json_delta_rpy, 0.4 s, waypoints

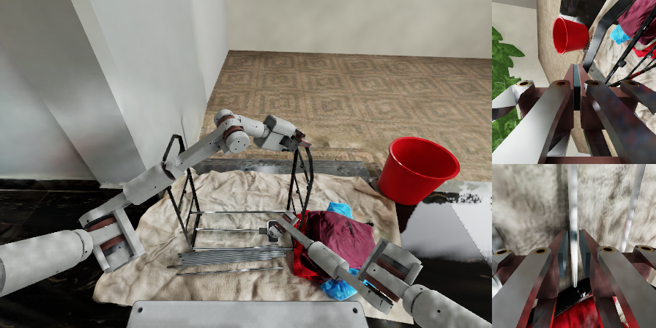R 667 -110 28, 50 -4 -87, 87 -2 50, 14. L 671 -182 559, 40 -73 -55, -26 48 -84, 0. Base. Camera 113 1 1029, 71 0 -71, 0 -100 0

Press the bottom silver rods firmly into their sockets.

{"right": {"position": {"x": 4.4, "y": 0.5, "z": -2.6}, "rotation": {"roll": 0.0, "pitch": -0.2, "yaw": 0.1}, "grip": 0.16}, "left": {"position": {"x": -1.0, "y": 0.8, "z": -3.9}, "rotation": {"roll": 1.7, "pitch": 0.7, "yaw": -0.2}}}
